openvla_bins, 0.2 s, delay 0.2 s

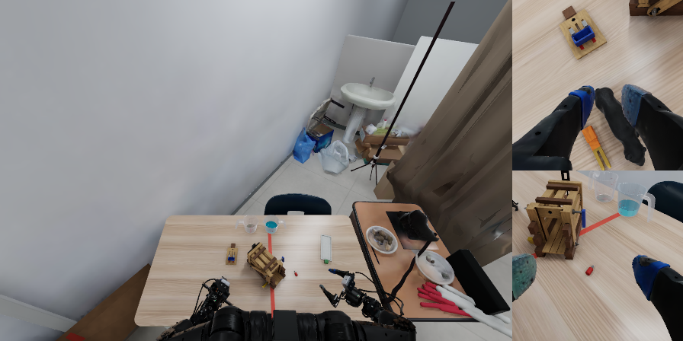R 313 485 970, -74 -31 60, 65 -55 52, 79. L -153 547 1056, 27 -20 94, 83 54 -12, 23. Camera 1221, 1 -71 -71

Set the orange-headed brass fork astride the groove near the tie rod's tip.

128 128 128 128 128 128 219 120 134 129 87 109 102 63
